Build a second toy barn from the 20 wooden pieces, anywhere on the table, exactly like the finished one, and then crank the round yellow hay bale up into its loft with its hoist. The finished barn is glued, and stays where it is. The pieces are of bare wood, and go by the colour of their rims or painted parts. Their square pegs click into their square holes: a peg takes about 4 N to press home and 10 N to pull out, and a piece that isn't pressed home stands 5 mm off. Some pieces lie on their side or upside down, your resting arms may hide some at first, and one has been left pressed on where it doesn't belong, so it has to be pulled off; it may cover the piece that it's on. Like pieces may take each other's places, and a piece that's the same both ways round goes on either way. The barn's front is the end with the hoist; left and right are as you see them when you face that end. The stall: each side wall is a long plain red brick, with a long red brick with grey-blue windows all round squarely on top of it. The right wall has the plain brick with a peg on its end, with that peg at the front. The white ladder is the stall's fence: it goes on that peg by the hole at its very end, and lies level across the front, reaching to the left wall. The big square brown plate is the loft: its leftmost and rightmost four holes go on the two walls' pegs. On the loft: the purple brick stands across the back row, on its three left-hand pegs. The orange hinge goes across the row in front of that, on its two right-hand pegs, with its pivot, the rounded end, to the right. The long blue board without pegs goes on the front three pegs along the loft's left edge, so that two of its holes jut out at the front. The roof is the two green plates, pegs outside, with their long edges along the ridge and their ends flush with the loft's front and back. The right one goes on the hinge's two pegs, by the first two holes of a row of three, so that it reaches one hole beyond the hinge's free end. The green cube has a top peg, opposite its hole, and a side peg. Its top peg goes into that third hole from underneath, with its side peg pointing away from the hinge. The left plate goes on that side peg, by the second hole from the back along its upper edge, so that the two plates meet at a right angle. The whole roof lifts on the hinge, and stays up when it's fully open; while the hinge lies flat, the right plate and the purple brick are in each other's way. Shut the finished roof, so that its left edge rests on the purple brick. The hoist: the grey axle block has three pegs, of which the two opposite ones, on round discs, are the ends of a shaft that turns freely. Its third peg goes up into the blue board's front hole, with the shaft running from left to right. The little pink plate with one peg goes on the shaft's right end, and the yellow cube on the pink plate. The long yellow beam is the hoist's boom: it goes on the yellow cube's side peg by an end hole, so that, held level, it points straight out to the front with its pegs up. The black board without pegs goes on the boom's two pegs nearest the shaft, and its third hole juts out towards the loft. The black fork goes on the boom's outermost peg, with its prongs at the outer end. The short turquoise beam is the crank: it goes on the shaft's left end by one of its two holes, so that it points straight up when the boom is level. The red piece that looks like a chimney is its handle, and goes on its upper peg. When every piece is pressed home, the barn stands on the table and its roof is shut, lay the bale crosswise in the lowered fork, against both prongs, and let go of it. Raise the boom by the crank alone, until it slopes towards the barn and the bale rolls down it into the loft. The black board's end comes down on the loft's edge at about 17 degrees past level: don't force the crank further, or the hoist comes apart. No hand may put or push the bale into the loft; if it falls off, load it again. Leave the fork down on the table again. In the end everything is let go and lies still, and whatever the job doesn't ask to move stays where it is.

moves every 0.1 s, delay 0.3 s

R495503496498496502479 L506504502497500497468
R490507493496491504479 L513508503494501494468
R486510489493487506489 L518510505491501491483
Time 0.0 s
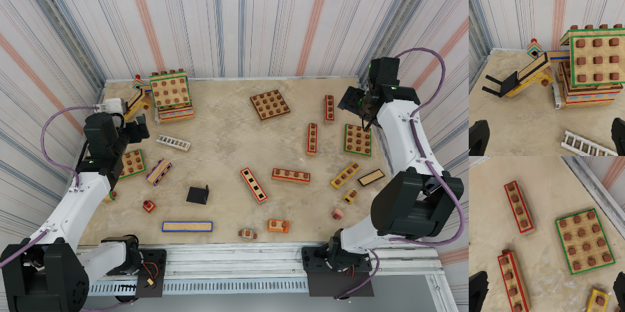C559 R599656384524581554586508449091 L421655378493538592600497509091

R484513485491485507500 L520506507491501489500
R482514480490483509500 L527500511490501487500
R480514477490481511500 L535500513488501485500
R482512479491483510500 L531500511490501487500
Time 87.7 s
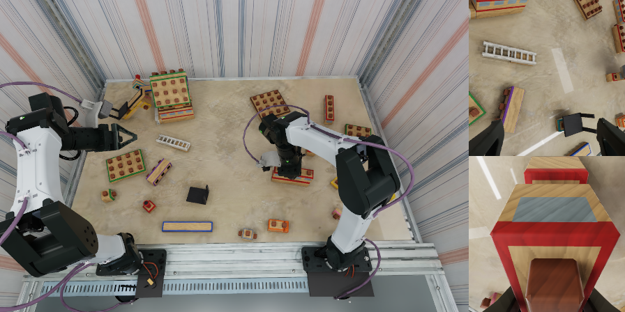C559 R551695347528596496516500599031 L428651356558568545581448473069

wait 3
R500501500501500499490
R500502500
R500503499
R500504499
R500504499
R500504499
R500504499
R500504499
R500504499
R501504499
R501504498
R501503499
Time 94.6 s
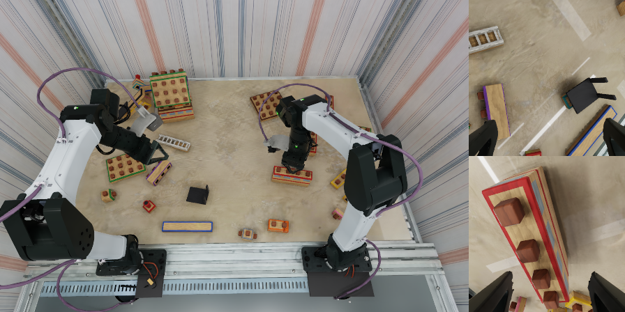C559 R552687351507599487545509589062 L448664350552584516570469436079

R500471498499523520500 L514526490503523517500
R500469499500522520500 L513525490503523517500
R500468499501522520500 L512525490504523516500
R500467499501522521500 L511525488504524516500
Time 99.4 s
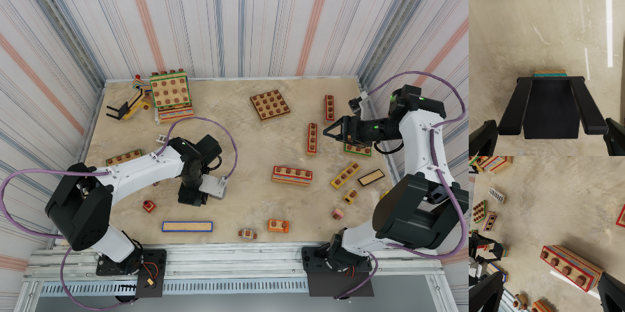C559 R570655359434568532575564518069 L472697330500600500480500402079

L498511499499500501500
L498511499
L499508499
L499506499
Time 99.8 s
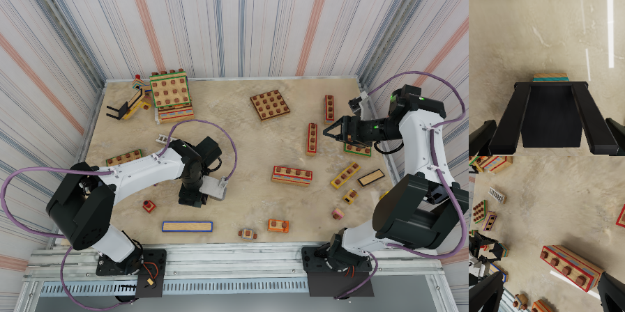C559 R570655359434568532575564518069 L472699330501600500480500402079

L500504500
L499503500
L499503499
L499503499
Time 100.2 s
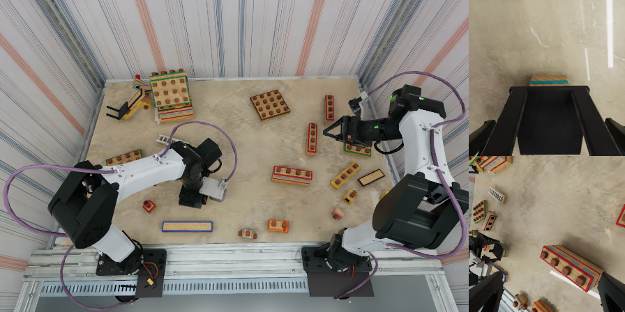C559 R570655359434568532575564518069 L472700330501600500480500402079

L499503499
L499502499
hold
hold
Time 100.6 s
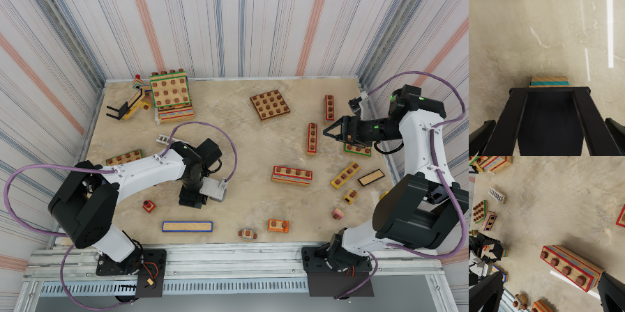C559 R570655359434568532575564518069 L472700330500600500480500402079

L500500500500500500460
L500500500500500500460
L500500500500500500460
L500500500500500500460
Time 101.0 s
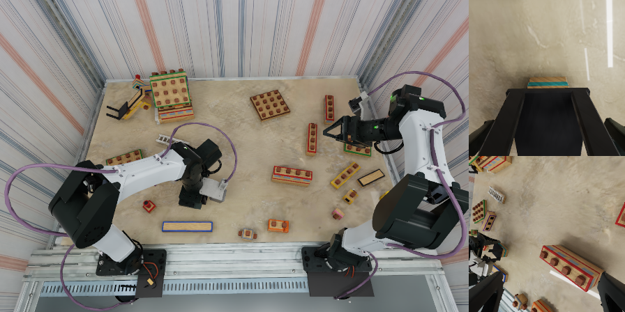C559 R571655359434568532575564518069 L472701330500600500480500402070

L500500500500500500460
L500500500500500500460
hold
hold
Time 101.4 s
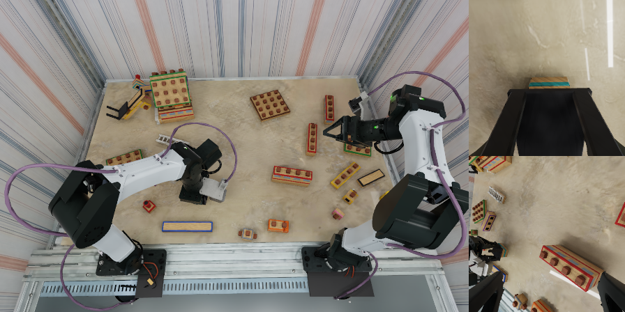C559 R571655359434568532575564518069 L472701330500600500480500402051

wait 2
R498499505505497499490 L501493500499500499490
R496499510510495498490 L503487500499500498490
R494499515515492497494 L504481500499500497490
R493498519519490496500 L506475500499500496490
R491495519521489497500 L513472505500501491490
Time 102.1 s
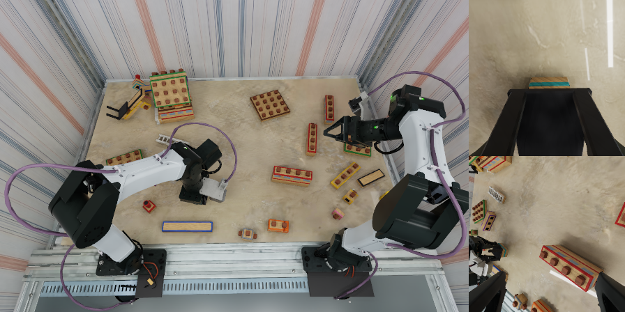C559 R571656359434568532575564518060 L472701330500600500480500402051

R489493518520489497500 L519470509501501486490
R488492517520490498500 L525469510502502483490
R486490516520490499500 L528468513503502480490
R484489517523488499500 L533461519505503476490
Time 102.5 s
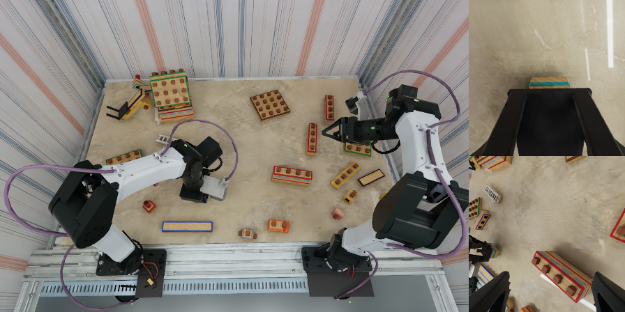C559 R570657362435567535576559528060 L473698331502600500479500402051

R481485519527486498500 L537455524507503472490
R483484517525487499500 L533458522507503475490
R482482516526487498500 L534453522509504474490
R482481516528486498500 L535450522509505473490
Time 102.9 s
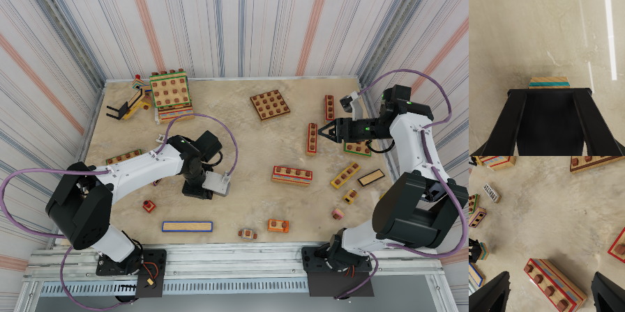C559 R568659365434565537575553540060 L478694333513599500478503403051

R483482514525488499500 L531453520509505476490
R481480514526487499500 L532446522510506474490
R480480514527486499500 L532442522511507473490
R481480511525487499500 L528445520510506476490
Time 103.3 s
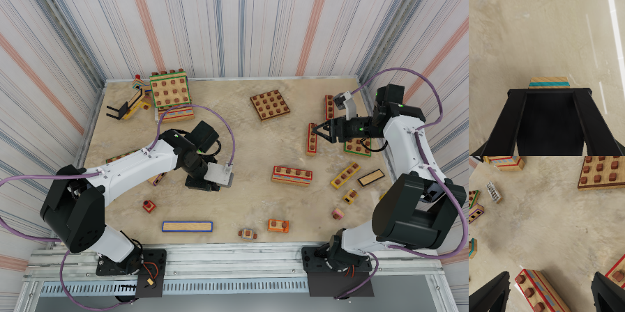C559 R563659369431560541571543556060 L485686338531595504477512403051

R480479511527487499500 L528440520512506475490
R480478510528486499500 L528435519513508473490
R481478509526487499500 L525440517513507475490
R480476509527487499500 L524434518515508474490
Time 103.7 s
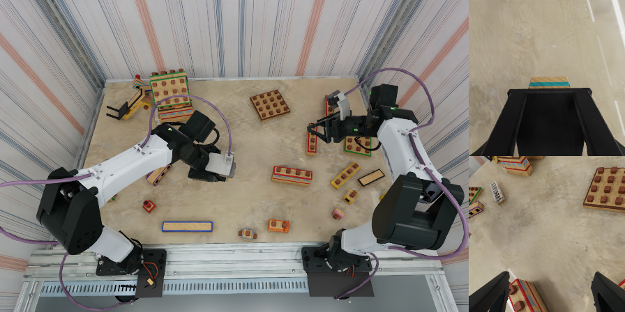C559 R560658371429555544566532567060 L491679342545589507475520405051

R479476508528486499500 L524430517516509474490
R480477506526487499500 L522433515515508476490
R478475506528486499500 L522429516518509474490
R476475505530485499500 L521426516520511472490
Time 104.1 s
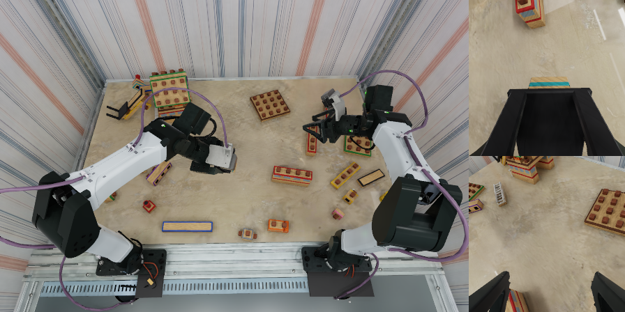C559 R556658373426550545561521576060 L495671345557582510475529408051

R473473503533484498500 L520426517523513471490
R473472502534483498500 L520426517525514470490
R473470500535483499500 L519430514527515470490
R473470499536483499500 L516436511527515471490
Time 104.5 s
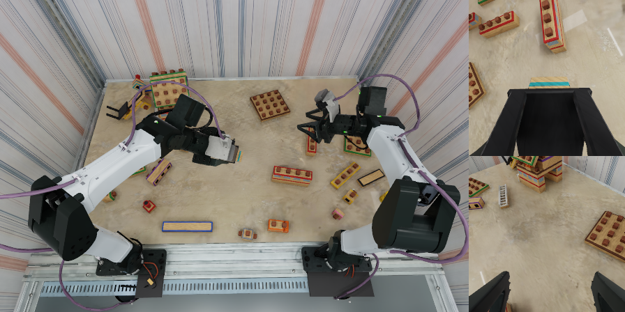C559 R551656374422543545552504585060 L499660350571569514475543413051

R473471496536483499500 L511445506527516473490
R473470494536483499500 L507451502527516474490
R473469492537483499500 L504453499528516475490
R473469490537483500500 L502453496530516476490
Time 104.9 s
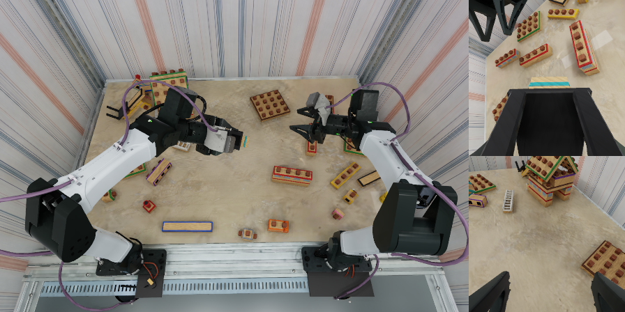C559 R544654373417535544541483590060 L503651354585550517478562425051

R474469488537483500500 L499452492531517477490
R474469486536483500500 L497452489532517478490
R475469484537484500500 L494454486533517479490
R475470482537484501500 L491457483533517481490
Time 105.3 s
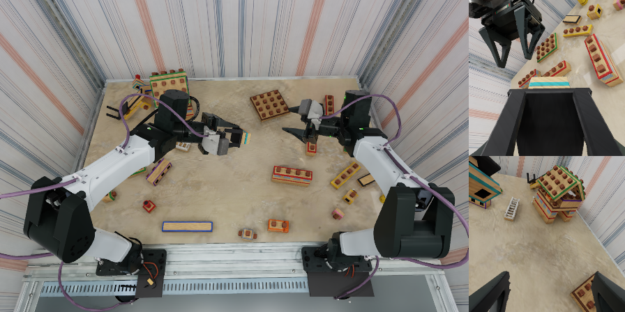C559 R538651371412525540529461587060 L504649355593533514482577438051

R477472479536484501500 L488460479534517482490
R477472478536484501500 L487463477534516483490
R478472476536485501500 L485470476530515486490
R478473474536485502500 L484476477527513488490
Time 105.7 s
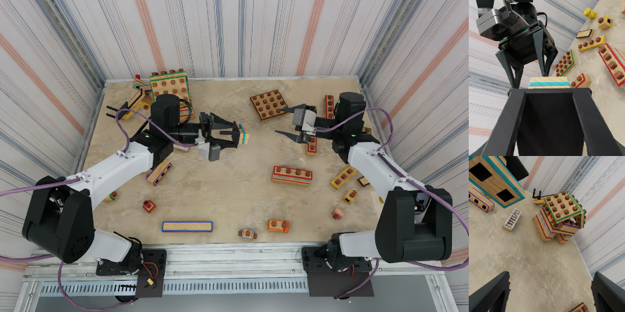C559 R532649368408518535519443580060 L503646354598519508486588455051

R480474473536485502500 L487476482521509491490
R481475472536485503500 L491476486517507493490
R482476471536486503500 L494474490514505494490
R483477468536486503500 L494476492511504495490
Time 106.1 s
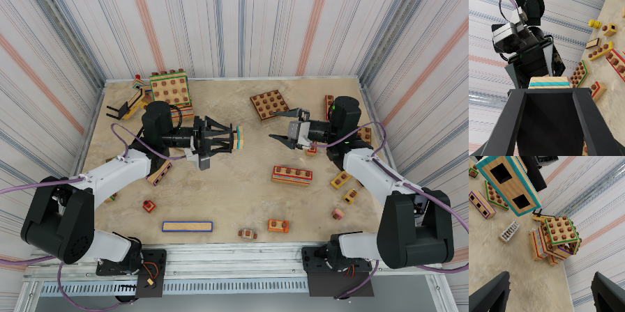C559 R525645362404509525509423563060 L500645349600508500492596474051

R484477468536487503500 L494479493510503496490
R486478468535488504500 L494480493509503496490
R490481475528490503500 L495483494507502497490
R489484479524492503500 L497489496505502498490
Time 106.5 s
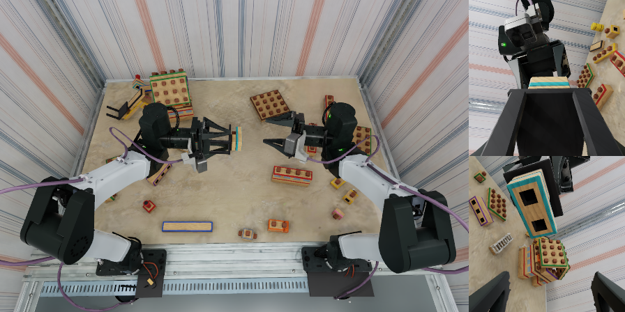C559 R521643354401502515504409542060 L499643348600506498494598479051

R488485482521494503500 L499496499
R486487482519495503500
R490488486516496503500 L501501502
R491488491513498503500 L501501502
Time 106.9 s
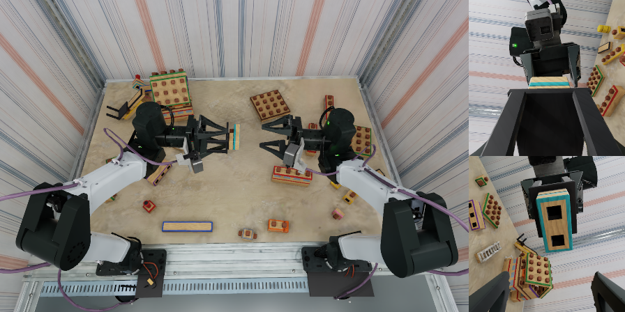C559 R518641349400499508503403526060 L498639346600503496496599486051

R491489494510499502500 L501501503
R489490495508499502500 L501501502
R489491497506500502500 L501501502
R489491500505501502500 L501501502
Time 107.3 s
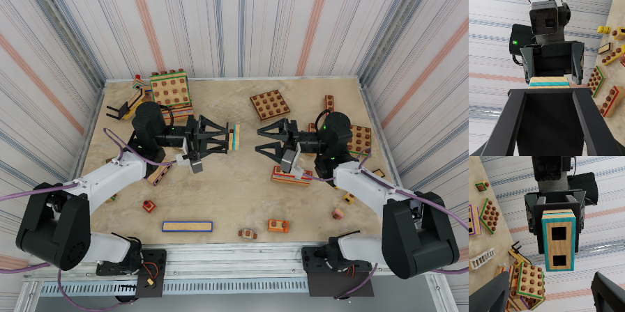C559 R515641346400497503503402519060 L498639346600503496496599487051

R491491502505501502500 L501501502
R494491503505502502500 L501500502
R496491505505502502500 L501501502
R496491505505502502500 L501500502
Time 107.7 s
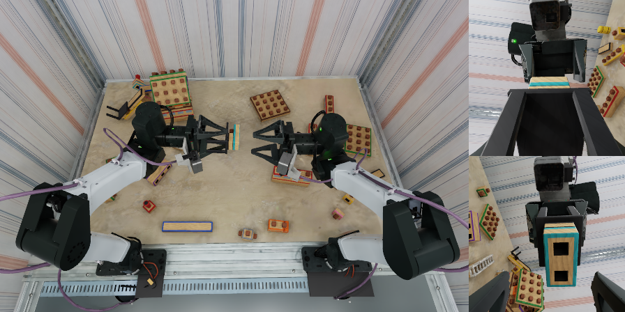C559 R512641344400497501503402519060 L498639346600503496496599487051

R496491504505502501500 L501500502
R496491504505502501500 L501500502
R497492504505502501500 L501500502
R498492504504501501500
R499494503503501501500
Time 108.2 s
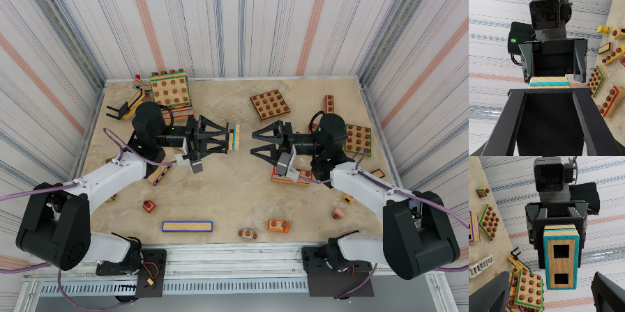C559 R512640344400497501503402518060 L498639346600503496496599487051

R499496501
hold
hold
hold
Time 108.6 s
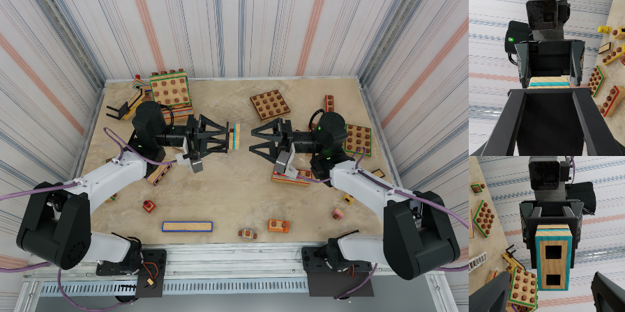C559 R511639345400496503504401515060 L498638346600503496496599487051

hold
hold
hold
hold
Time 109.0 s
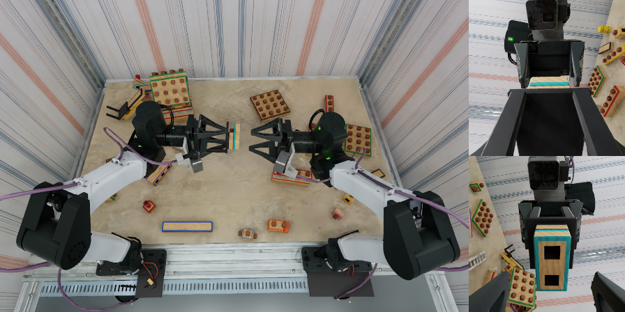C559 R511638345400496503504401514060 L498638346600503496496599487051

R494500500500502500500
R488498499501503500500
R484498499500503500500
R486498501
R489499503499503499500
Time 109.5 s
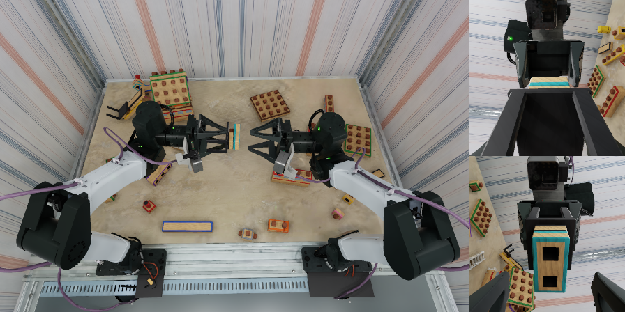C559 R510638345400496503505401513060 L498639346600503496496599487051

R493502504498502499500
R494505504497502498500
R493507504496501498500
R493506503496501498500
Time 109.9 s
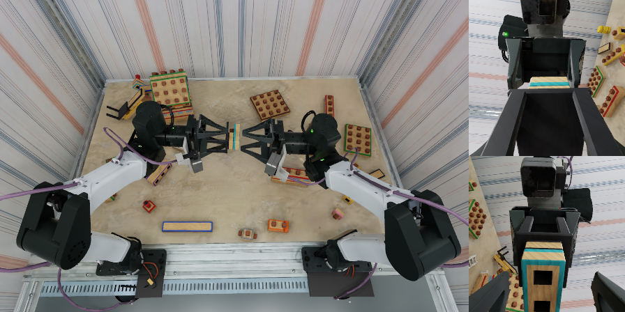C559 R505636343400494503506401509060 L498639346600503496496599486051

R493505502496500498500
R493505501496500498500
R495506502496500498500
R497507502496500498500
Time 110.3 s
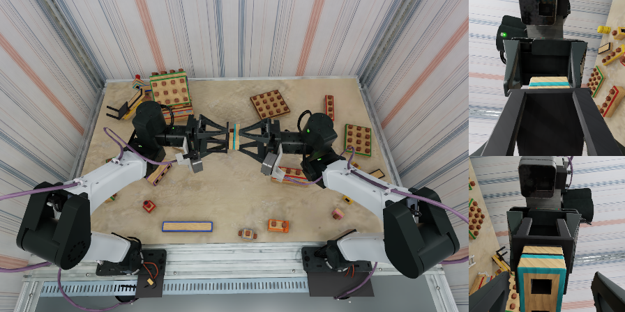C559 R503636344400494503506401509060 L498639346600503496496599486051

R499507503496501498500
R499506502496501498500
R499506502496501498500
R499506501496500498500
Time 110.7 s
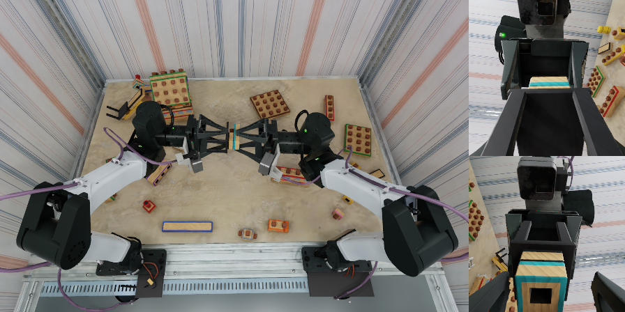C559 R502636344400494503506401510060 L498639346600503496496599486051

R500505501497500498460
R500503501497500499460
R500502501498500499460
R500500500500500500470
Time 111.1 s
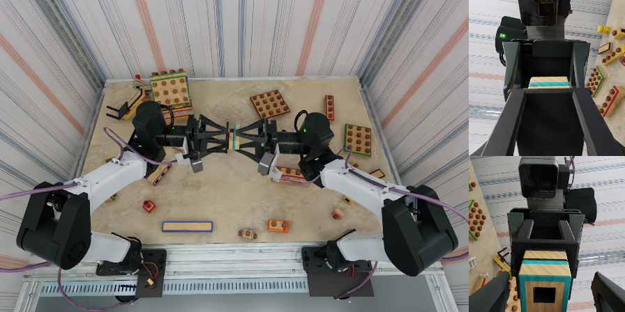C559 R502637344400495504505401512040 L498639346600503496496599486051

R500500500500500500470
R500500500500500500470
hold
hold
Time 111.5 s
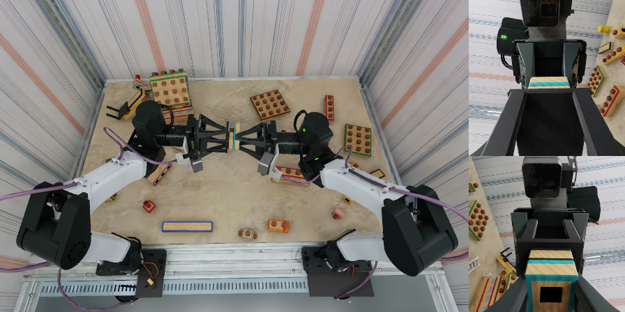C559 R502637344400496504504401513031 L498638346600503496496599487051

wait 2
R502500502500501500490 L497500502
R505500503501502500490 L495500504500498500490
R507500506501503500490 L492499505
R509499507501504500490 L489498507500497500490
R512499509501505500490 L486498509501496500490
R514499510501506500490 L484497511501495500490
R515498511501506500490 L483496512501494499490
R515498512502509501490 L483496513502492499490
R515497512502511502490 L483496513502489498490
R509496504503506503490 L490496505501494501490
R507496496503500505490 L496496497501499503490
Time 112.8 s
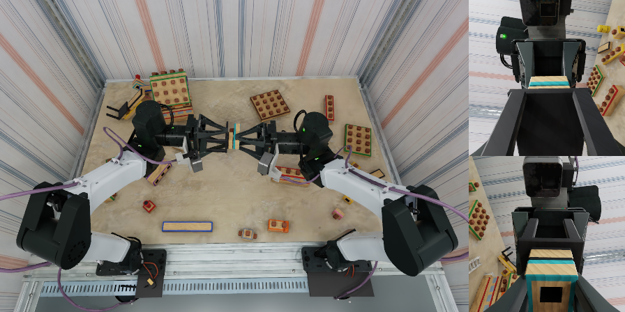C559 R503638346400497507504401513031 L496639349600504499496599486051

R506496493503496504490 L497496495500503503490
R504497491502492502490 L497493495501506501490
R504501492500493498490 L497492495503506497490
R503502493499495495490 L496494494503506495490
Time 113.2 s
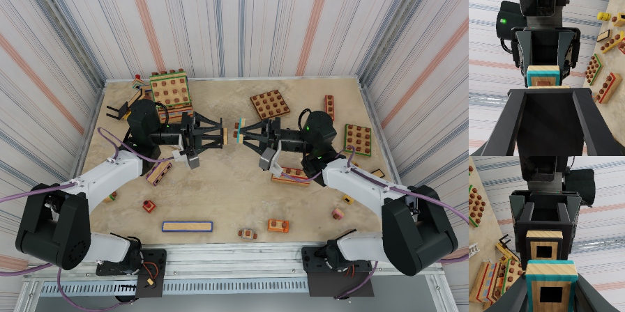C559 R505637349401495512507401512031 L494640351600506503494599484051

R503499495500500496490 L496495496503502494490
R503498496501503497490 L496497496502499494490
R504496494502503499490 L496499496501498495490
R504494496503503500490 L496499498501499497490
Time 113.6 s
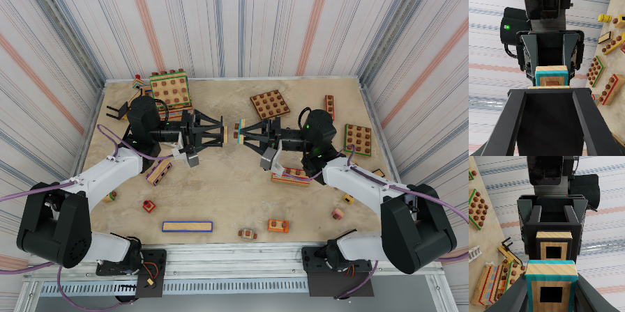C559 R505639349400499509503401515031 L494638351600503500497599488051

R504494496503501500490 L497499498
R503494495503501501490 L497501499
R503493494504500501490 L497502499
R503492494504500501490 L497502499
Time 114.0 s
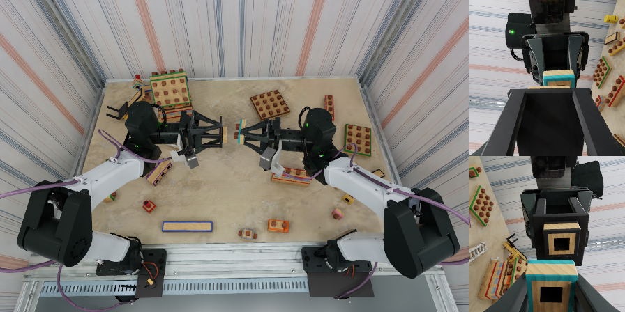C559 R505639349401501512501401516031 L494637350600500500500599489051

R503493494504500501490 L497502500
R502497496 L498501500
R501502498
R500504500
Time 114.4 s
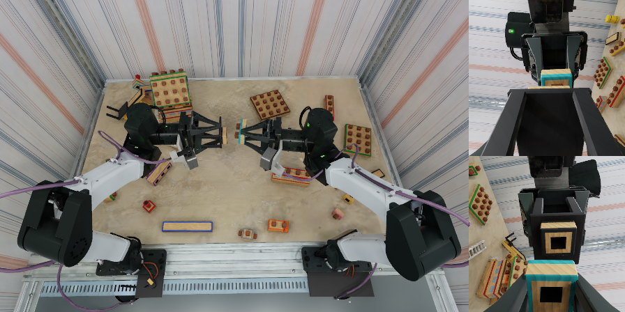C559 R505638348401500512502401514031 L494637350600499501501599489051

R500505500
R500504500
R500503500
hold
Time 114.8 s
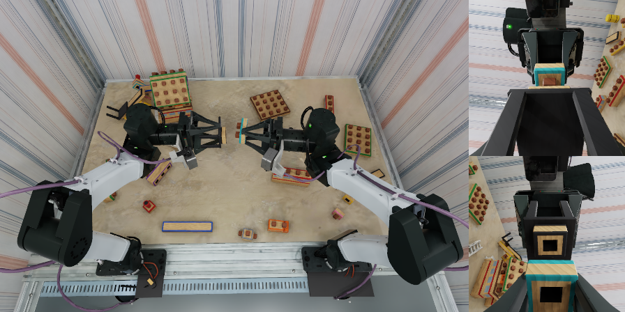C559 R506637348401499512502401512031 L493638350600499501501599489051

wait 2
L499504506495497502490
L498509512491494504490
L497514517486492506490
L497514522485490507490
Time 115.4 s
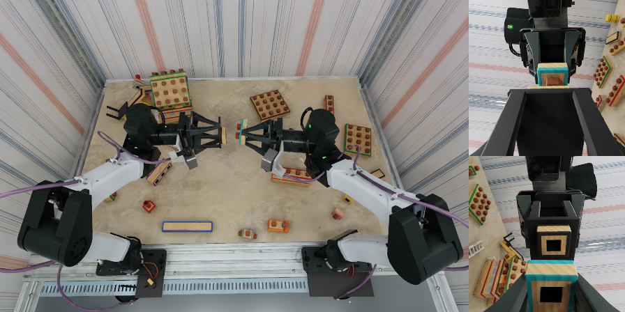C559 R506637348401500512502401512031 L493638350600499501501599488051

L495513526484488509490
L494512529484486510490
L491515528482486512490
L489519525481486513490
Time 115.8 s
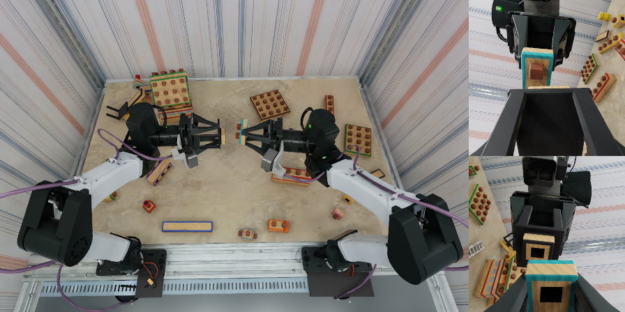C559 R506637348401500512502401512031 L492643353600506507496596473051

L487522521480487515490
L486524517480487516490
L488526512480488517490
L489528508480489518490
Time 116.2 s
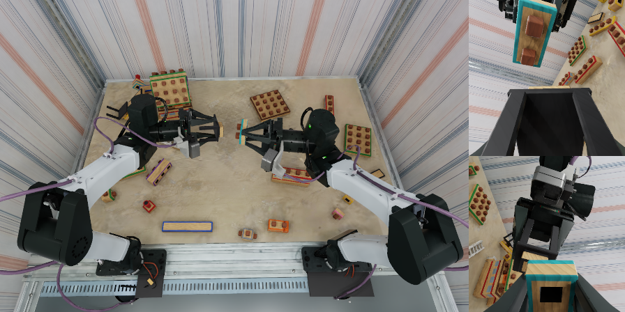C559 R506637348401500512502401512030 L489647361596519519491589456051

L490530506481489520490
L490530504482490521490
L491530500483491522490
L492529497484492522490
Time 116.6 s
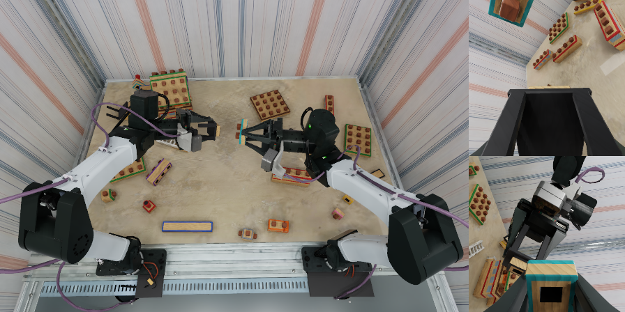C559 R506637348401500512502401512030 L485654364589538525485577438051

L493529492485494523490
L492528489486495524490
L490526487486496525490
L489525486487497525490
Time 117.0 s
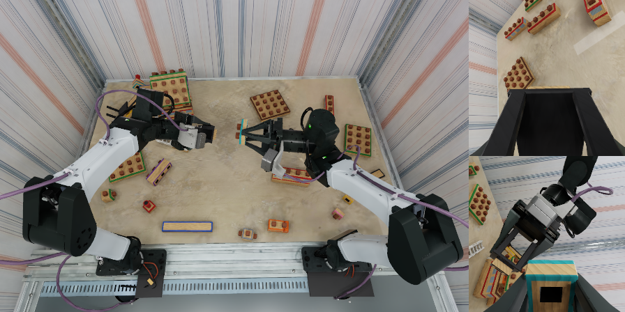C559 R506637348401500512502401512030 L482661365578556527480564426051

L487524483487498526490
L486524480487499526490
L488525478487500527490
L490525477488500526490
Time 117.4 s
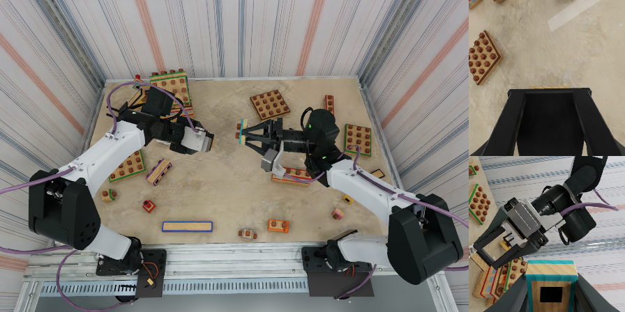C559 R506637348401500512502401512030 L479669362562575522472548417051

L493530475489501526490
L494533474489500527490
L495535473490500527490
L495537472491500528490
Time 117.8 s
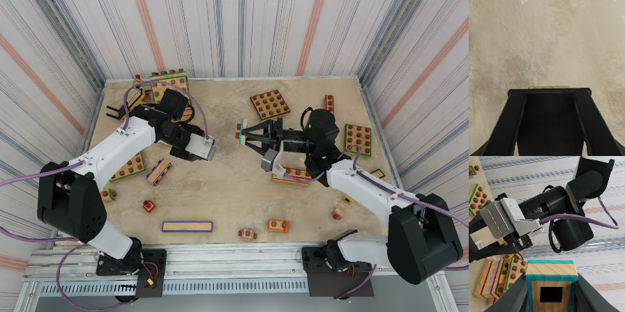C559 R506637348401500512502401512030 L477678356540591513462529412051

L494525479494499521490
L493526478495500520490
L493527476496501520490
L492528476495502518490
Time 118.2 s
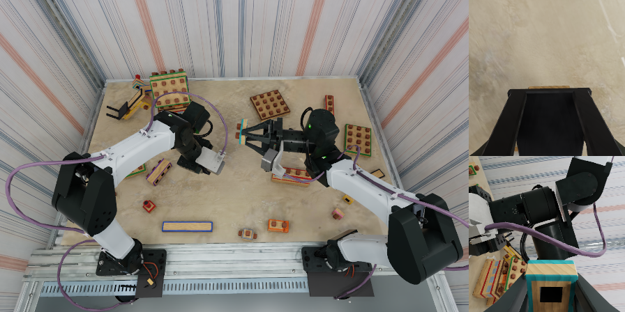C559 R506637348401500512502401512030 L478687350521598506456515411051

L495529479495503514490
L494525486496502510490
L496523491497501507490
L499519494498502505490
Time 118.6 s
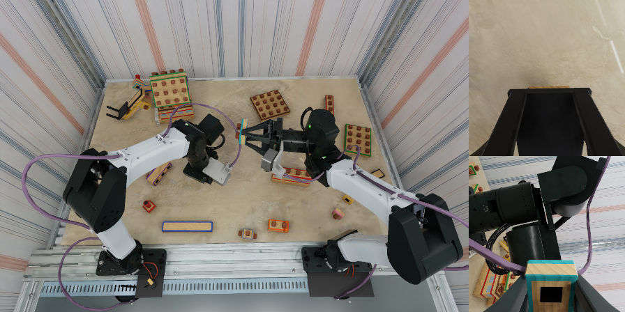C559 R506637348401500512502401512030 L478694345507600504453507412051

L500517494498502504490
L500515494498502503490
L499514493498502503490
L499512493498502503490
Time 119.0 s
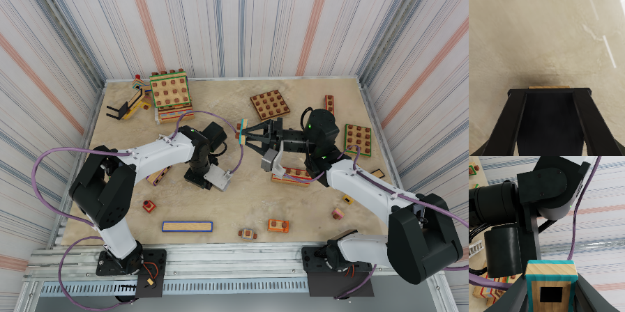C559 R506637348401500512502401512030 L477700344502600503453503412051

L498512493497502504490
L498512492497502504490
L497512492497502504490
L497510492497502504490
